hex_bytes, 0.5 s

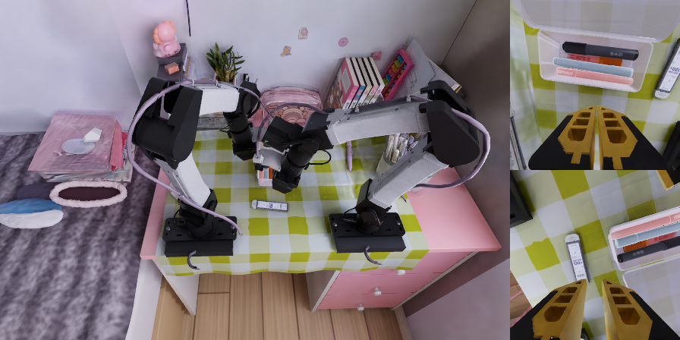R 70 664 492, -27 96 12, 30 -4 95, 18. L -17 663 599, 21 98 7, 12 5 -99, 0. Camera 743, 0 77 63, 100 0 0

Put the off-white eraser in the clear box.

7BF7B485C835806700CF492279585C7EC8238EFFFF
